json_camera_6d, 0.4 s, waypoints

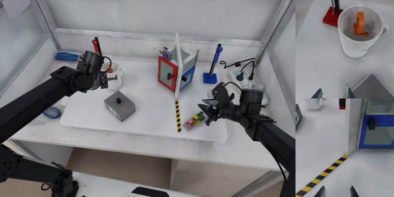R 217 20 743, -62 -23 75, 72 -55 42, 28. L -202 -68 758, -7 -9 99, 99 -12 5, 27. Camera 710, -2 -62 -78
{"right": {"position": [0.217, 0.020, 0.743], "rotation": [-0.318, -0.801, -0.507, 0.721, -0.552, 0.420], "gripper": 0.028}, "left": {"position": [-0.202, -0.068, 0.758], "rotation": [-0.116, -0.988, -0.102, 0.991, -0.122, 0.054], "gripper": 0.027}}

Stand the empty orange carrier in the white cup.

{"right": {"position": [0.217, 0.020, 0.743], "rotation": [-0.318, -0.801, -0.507, 0.721, -0.551, 0.419], "gripper": 0.028}, "left": {"position": [-0.205, -0.065, 0.759], "rotation": [-0.115, -0.989, -0.091, 0.990, -0.122, 0.071], "gripper": 0.028}}
